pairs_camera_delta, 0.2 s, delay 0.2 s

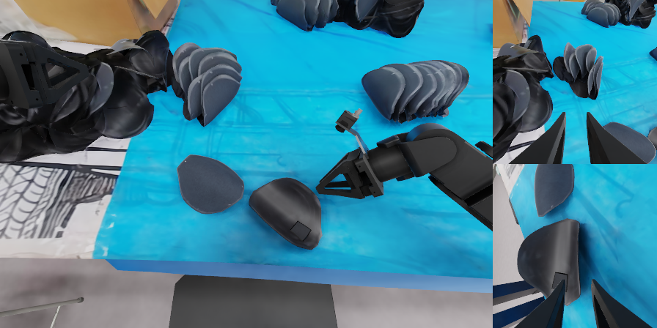R 150 41 418, -72 40 57, 49 -29 82, 29. L -250 -136 317, 37 -40 84, 93 23 -30, 22. Base. Camera 451, 0 -50 -86

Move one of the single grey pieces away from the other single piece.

R: position x=-8 y=+4 z=+8 rotation rx=+0.1 ry=+0.0 rz=-0.5 grip=+1 | L: grip=+1 | base forward=+0 left=+0 turn_left=+0.0
